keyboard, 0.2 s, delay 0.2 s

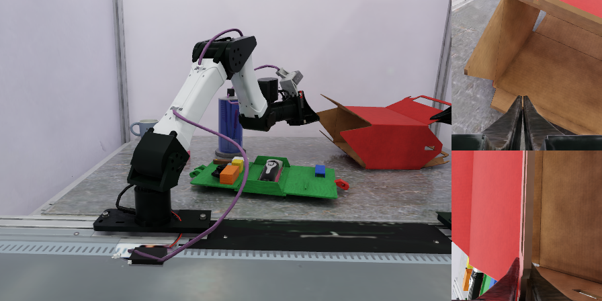R 577 158 921, -65 21 73, 41 91 10, 2. L 279 177 1042, 89 -8 45, 43 -18 -89, 0. Camera 300, 0 26 96, 100 0 0

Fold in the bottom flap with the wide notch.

R> x2 L> a3 r1 k6 l3
